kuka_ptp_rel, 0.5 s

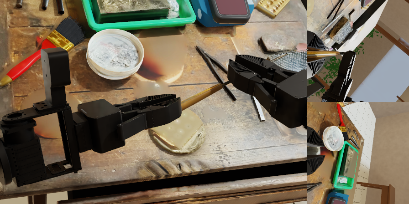R joints 59 -135 -54 -88 -105 7 18, 651 -94 193, 57 73 -38, 78 -63 -4, 14. L joints 86 129 67 -112 122 -22 -6, 562 -6 159, 60 -80 1, -62 -46 64, 14. Camera 129 51 730, 60 -4 -80, 21 -96 20

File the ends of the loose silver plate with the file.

R: GRIP(8.3)
L: PTP_REL {A1 0.75, A2 -5.02, A3 -1.21, A4 -4.38, A5 -3.09, A6 -1.17, A7 -0.28}
L: GRIP(0.0)
